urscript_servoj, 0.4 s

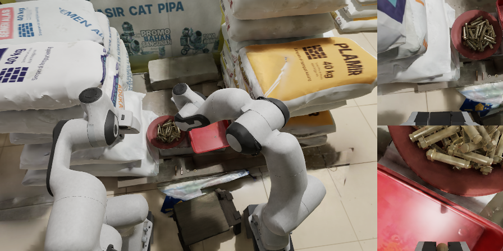R joints 35 35 -1 -107 -16 141 -37, 540 23 209, 11 -14 -98, 78 62 0, 9. L joints 7 -50 -6 -158 -5 111 52, 302 322 473, 5 0 -100, -3 -100 0, 17. Camera -152 43 1302, 50 -1 -87, -5 -100 -2
servoj([0.6052, 0.6041, -0.0151, -1.8640, -0.2795, 2.4579, -0.6404]) # right
rq_move(224) # right
servoj([0.1244, -0.8726, -0.1055, -2.7585, -0.0917, 1.9421, 0.9064]) # left
rq_move(198) # left

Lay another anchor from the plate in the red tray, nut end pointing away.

servoj([0.3055, 0.5371, 0.1220, -2.0993, -0.4781, 2.8090, -1.5263]) # right
rq_move(240) # right
rq_move(196) # left
